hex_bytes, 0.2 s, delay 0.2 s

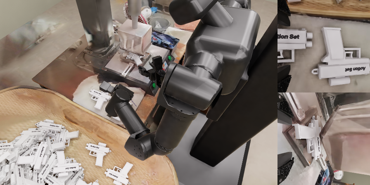R 45 841 831, -39 34 86, 91 -1 41, 56. L -157 961 571, -34 93 15, 43 1 90, 79. Camera 975, 0 81 59, 100 0 0

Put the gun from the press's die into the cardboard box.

80A7D187680978E8014E081D7E078F7FD801806000
